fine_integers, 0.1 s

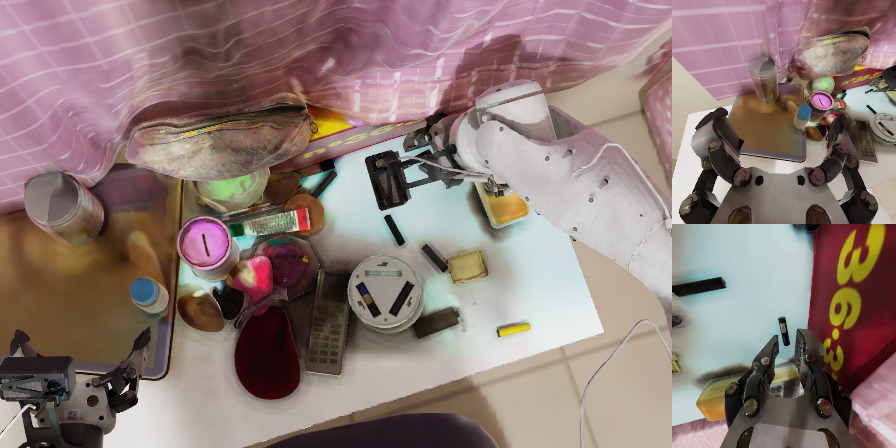R 515 -197 22, 22 32 -92, 96 9 26, 21. L 351 233 216, 94 -17 -29, -17 -99 2, 120. Camera 186 -8 1288, 20 -4 -98, -21 -98 0
51512,-19652,2216,-20009,-22869,-6036,2123,35067,23348,21572,24239,-1869,17952,12020

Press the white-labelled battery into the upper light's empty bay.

51384,-19255,1542,-19962,-22903,-5974,2094,35067,23348,21572,24239,-1869,17952,12020
